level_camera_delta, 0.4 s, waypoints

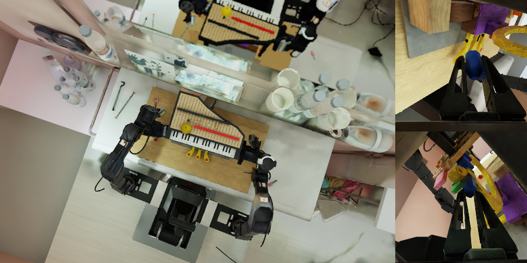R 123 1056 -6, -96 0 30, 21 70 68, 8. L -106 1112 53, 74 66 -14, 66 -75 -3, 16. Camera 1296, 0 100 6, 100 0 0

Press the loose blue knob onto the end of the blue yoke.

R497501499500499500499 L506490502524521484484
